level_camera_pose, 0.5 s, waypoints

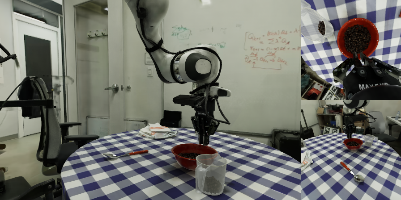R 197 210 656, 0 100 0, -41 0 91, 18. Camera 294, 0 8 100, 100 0 0
R549552414500600500459500591018

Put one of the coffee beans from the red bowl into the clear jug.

R547566413500600500459500591018
